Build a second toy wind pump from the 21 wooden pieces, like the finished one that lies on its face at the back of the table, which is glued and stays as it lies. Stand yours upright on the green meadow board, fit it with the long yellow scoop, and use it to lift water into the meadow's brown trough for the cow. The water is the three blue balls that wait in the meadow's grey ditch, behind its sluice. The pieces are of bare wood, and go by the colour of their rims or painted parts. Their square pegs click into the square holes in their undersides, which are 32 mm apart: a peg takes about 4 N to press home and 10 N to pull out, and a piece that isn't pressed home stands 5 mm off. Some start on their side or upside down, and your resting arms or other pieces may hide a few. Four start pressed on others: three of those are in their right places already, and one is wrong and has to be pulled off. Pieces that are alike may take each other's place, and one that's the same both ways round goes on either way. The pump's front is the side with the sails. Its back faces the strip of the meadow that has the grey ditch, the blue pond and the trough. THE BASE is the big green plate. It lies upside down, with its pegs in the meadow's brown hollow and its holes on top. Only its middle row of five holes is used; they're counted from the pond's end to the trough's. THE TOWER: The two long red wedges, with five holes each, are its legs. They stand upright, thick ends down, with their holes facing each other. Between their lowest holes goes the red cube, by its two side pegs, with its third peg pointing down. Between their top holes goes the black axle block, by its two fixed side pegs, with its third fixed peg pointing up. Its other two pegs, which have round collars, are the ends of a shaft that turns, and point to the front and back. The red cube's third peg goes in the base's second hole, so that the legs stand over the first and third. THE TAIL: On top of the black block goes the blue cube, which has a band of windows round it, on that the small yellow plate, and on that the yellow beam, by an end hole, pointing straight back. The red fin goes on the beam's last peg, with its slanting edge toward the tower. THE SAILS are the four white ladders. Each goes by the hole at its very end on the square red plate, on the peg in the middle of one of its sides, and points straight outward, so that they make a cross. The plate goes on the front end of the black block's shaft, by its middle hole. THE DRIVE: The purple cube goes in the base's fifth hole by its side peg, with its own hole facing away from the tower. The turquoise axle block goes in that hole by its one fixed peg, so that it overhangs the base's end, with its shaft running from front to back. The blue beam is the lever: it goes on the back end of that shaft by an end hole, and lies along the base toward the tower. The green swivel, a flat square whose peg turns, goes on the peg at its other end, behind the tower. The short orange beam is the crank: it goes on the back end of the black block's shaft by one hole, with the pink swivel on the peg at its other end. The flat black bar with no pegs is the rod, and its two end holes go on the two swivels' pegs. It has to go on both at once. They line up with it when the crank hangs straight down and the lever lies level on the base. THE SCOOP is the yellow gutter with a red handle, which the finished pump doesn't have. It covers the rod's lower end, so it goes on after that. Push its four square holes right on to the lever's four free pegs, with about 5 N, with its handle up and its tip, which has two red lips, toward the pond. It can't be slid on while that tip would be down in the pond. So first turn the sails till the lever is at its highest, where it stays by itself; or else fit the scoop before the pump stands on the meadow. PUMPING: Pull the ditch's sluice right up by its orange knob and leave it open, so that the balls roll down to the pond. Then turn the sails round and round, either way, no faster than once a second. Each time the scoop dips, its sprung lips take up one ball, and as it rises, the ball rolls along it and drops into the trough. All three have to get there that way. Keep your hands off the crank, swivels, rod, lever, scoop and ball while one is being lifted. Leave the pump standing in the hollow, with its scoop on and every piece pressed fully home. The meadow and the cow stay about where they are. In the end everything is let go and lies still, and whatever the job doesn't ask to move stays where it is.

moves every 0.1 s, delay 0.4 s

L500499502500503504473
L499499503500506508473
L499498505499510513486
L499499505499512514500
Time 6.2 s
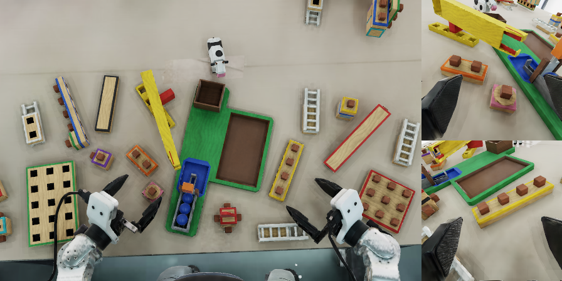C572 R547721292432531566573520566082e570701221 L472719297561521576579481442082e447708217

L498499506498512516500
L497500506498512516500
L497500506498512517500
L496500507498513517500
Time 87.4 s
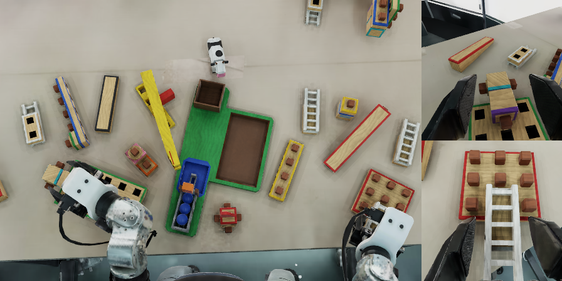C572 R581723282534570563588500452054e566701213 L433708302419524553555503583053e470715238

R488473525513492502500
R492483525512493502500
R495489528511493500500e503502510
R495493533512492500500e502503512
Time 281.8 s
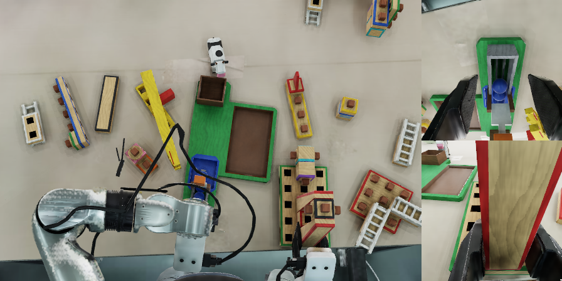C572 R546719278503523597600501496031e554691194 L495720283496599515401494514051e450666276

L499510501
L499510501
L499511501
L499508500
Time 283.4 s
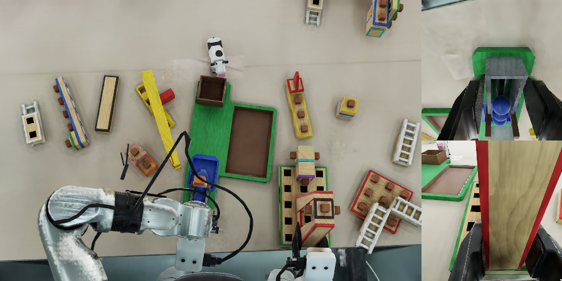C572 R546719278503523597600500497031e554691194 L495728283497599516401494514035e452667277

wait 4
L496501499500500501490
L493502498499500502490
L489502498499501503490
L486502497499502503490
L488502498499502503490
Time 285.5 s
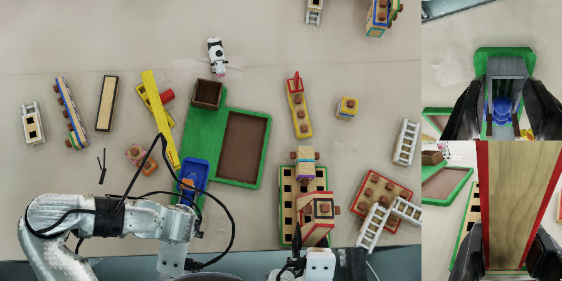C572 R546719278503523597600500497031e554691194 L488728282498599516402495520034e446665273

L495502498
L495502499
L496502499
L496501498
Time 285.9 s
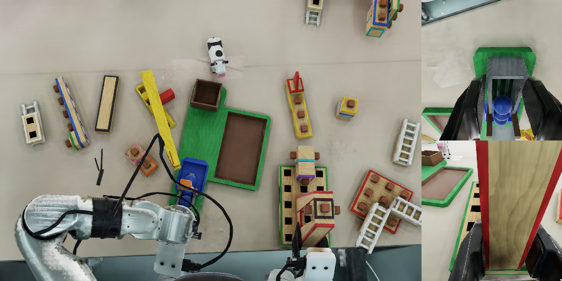C572 R546719278503523597600500497031e554691194 L488728282498599516402495521034e445665273

L497501499
L497501499
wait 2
L500500501499500500519
L501500501499500499519
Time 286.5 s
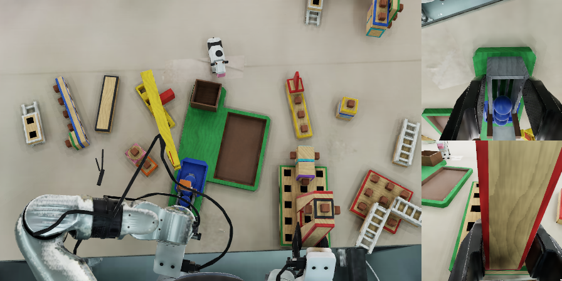C572 R546719278503523597600500497031e554691194 L487728282497599517403494522034e445665273

L504500501499500498515
L511498502500499494500
L511498501500499494500
L511498501500500494500
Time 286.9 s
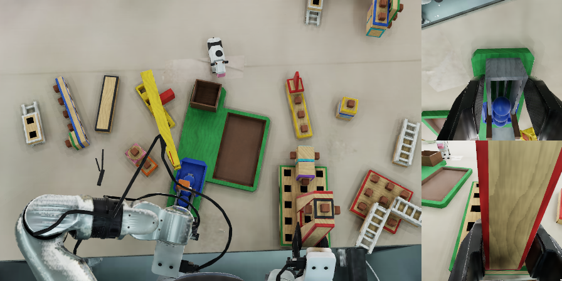C572 R546719278503523597600500497031e554691194 L485728281493598516403490523043e445665273

L511498501500499494500
L509498501500500495500
L506498501500500497500
L503499501
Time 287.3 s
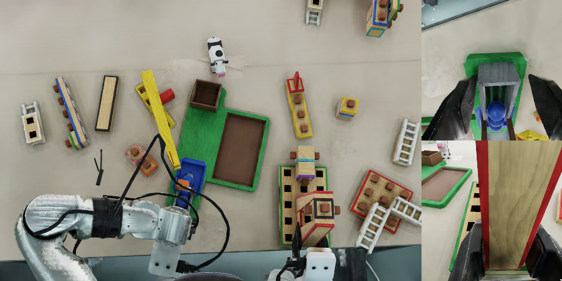C572 R546719278503523597600500497031e554691194 L484729281491598516403488523052e445665273

hold
hold
hold
R500500500499500500522
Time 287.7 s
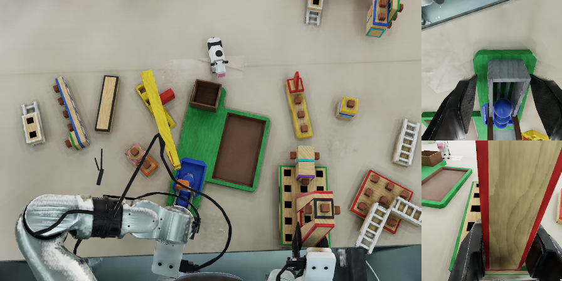C572 R546719278503523597600500497031e554691194 L486728281495599515403492522052e445665273

R500500500499500500523
R499499500500500500518
R499497501
R499498500
hold
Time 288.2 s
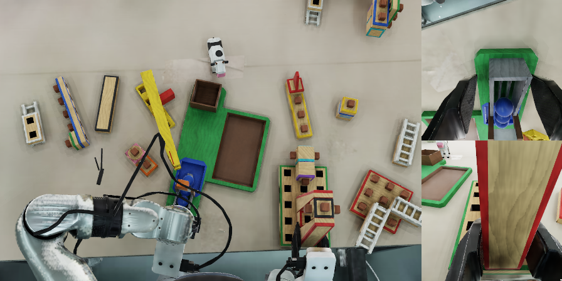C572 R546719278503524597600500497042e554691194 L487728282496599515403492522052e445665273

hold
R499498498 L500485498
R499495496 L499470496500499499500
R500496497 L499475494
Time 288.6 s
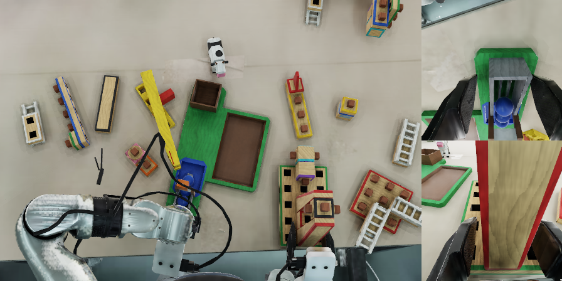C572 R546719278503523597600500497052e554691194 L487728282496599516403492522052e445665273

R500495497 L505476493496497494500
R500495496 L512472495494494490500
R500495497 L510476498495494491500
R500494496 L514481498494493489500
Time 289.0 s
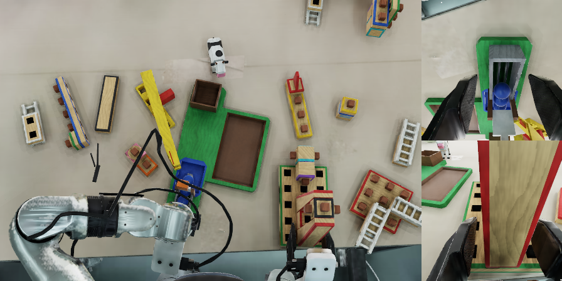C572 R546718277503523597600500496052e554690193 L487723282496598517403493521052e444662272

R500493495 L518481501493490486500
R500492493 L522479504493488483500
R500491493 L523480505492487482500
R500491492 L523481506492487481500
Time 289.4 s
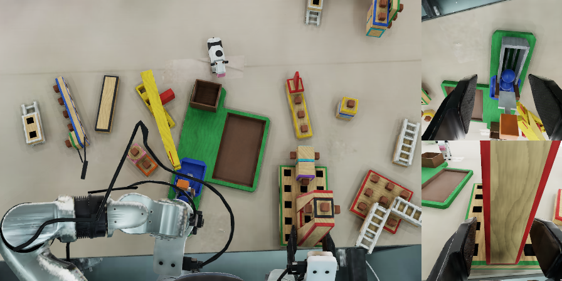C572 R546716276503523597600500497052e554688192 L490714281505599512401503516052e442657270

R501491492 L523482506492487481500
R501491491 L523482506492487482500
R501491491 L523482506492487482500
R502491490 L522482506492487481500e498510501
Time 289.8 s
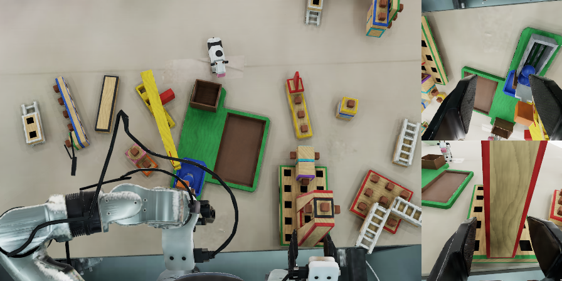C572 R546714274504524597600501496052e554685190 L497707281524597506403523502052e441656269

R502491489e504483496 L522483506492487481500e498511501
R503492488e504482496 L522482508492486482500
R503492488 L521481509493486482500
R504494487 L518484510492486482500
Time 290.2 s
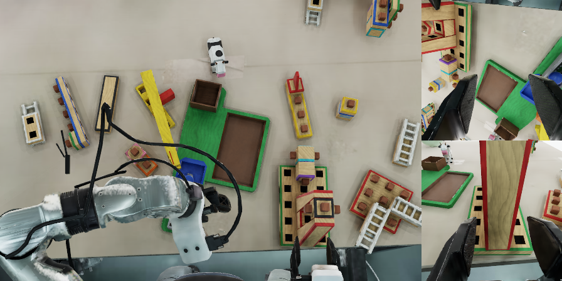C572 R546711270504524597600500496052e554680188 L505701283544590502411544485052e441657268

R504495486 L516485510492486483500
R505496486 L512486511492485484500
R506496486 L508488513492484484500
R508495487499499501500 L503491515492484485500
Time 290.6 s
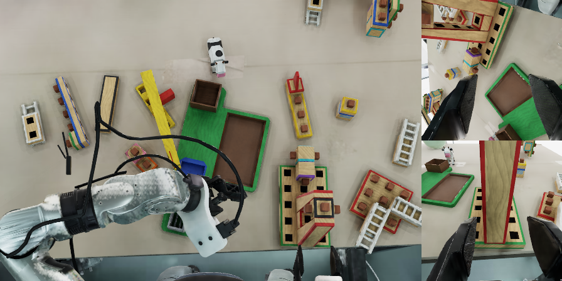C572 R547708266503523597600500497052e554674186 L513696285562578503427560467052e440660269

R510494488 L499493517493483486500
R512493491500499500500 L495495519493482487500
R514493493500499500500 L492496520492482488500
R515493496 L490497521492482488500
